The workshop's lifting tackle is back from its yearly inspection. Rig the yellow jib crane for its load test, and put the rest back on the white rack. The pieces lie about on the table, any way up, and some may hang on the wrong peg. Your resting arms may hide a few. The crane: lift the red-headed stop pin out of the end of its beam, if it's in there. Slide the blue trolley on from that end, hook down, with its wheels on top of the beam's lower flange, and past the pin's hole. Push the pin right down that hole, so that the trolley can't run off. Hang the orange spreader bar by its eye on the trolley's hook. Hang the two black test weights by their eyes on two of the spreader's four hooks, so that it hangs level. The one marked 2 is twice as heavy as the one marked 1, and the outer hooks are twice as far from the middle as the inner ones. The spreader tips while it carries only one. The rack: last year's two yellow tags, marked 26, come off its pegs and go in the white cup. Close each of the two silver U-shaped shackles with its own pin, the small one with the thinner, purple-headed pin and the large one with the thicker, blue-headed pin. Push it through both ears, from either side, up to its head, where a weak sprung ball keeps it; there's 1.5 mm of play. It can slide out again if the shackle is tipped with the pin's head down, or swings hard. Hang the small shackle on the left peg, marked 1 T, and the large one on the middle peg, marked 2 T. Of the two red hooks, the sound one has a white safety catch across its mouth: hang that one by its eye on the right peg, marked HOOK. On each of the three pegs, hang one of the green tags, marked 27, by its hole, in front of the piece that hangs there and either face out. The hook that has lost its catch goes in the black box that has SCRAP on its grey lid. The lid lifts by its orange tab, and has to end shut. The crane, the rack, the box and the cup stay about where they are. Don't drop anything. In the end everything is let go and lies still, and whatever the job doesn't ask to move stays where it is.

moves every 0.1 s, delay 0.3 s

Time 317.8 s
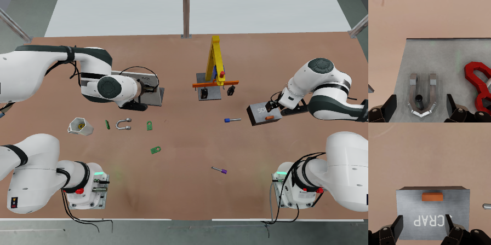C569 R622703342503600501402503482068e707598269 L453688368508585552401502513077e373564277

L502511508502498502500
L501509507502498502500
L501508506502498502500
L502508505
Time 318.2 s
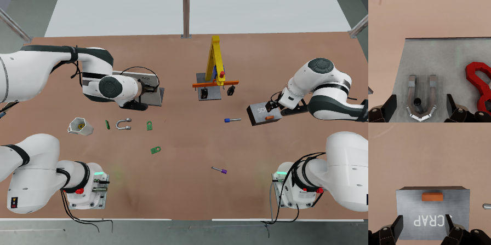C569 R622703342503600501402503482068e707598269 L453689369508585552401501514077e376564277

L502507505
L501507505
L501507505
L501508504
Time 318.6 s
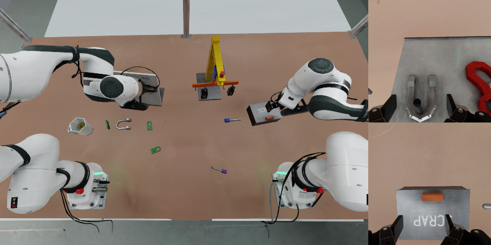C569 R622703342503600501402503482068e707598269 L453689370508585553401501514077e377564277

L501508504
L501508504
L501508504
L501508504
L501507504
L501505504
L501502504
L501500503
L500498502
